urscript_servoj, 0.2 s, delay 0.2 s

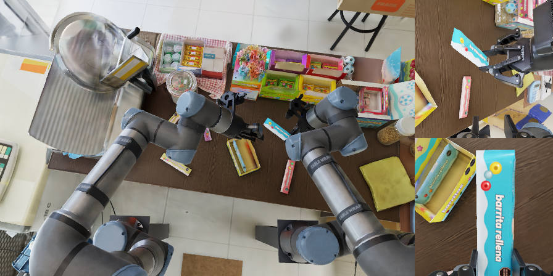R joints -75 -85 -126 -62 107 -42, 385 -287 130, -12 27 -95, 82 -52 -25, 39. L joints -112 -88 -115 -53 47 -21, 342 -140 270, -8 -70 -71, -8 -70 71, 31. Camera 66 6 1203, 28 2 -96, 3 -100 -1
servoj([-1.3007, -1.4751, -2.1986, -1.0899, 1.8690, -0.7272]) # right
rq_move(142) # right
servoj([-1.9499, -1.5425, -2.0021, -0.9190, 0.8178, -0.3617]) # left
rq_move(164) # left

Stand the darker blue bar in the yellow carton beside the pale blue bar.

servoj([-1.3108, -1.3561, -2.2578, -1.0867, 2.0746, -0.3226]) # right
rq_move(254) # right
rq_move(163) # left
